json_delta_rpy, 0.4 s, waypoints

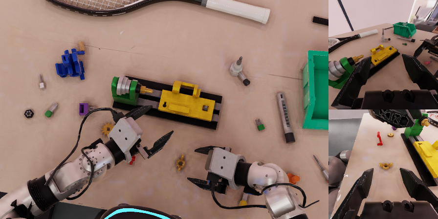R 224 -59 43, 5 86 -51, 100 -6 0, 60. L 289 39 99, 76 -63 -19, -64 -77 2, 68. Camera 81 -19 936, 27 6 -96, 22 -98 0

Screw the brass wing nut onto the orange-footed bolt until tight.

{"right": {"position": {"x": 0.5, "y": 34.9, "z": -29.8}, "rotation": {"roll": 1.6, "pitch": -3.7, "yaw": 0.0}, "grip": 0.74}, "left": {"position": {"x": 0.7, "y": 2.0, "z": -0.1}, "rotation": {"roll": 0.0, "pitch": 0.0, "yaw": 0.3}, "grip": 0.84}}
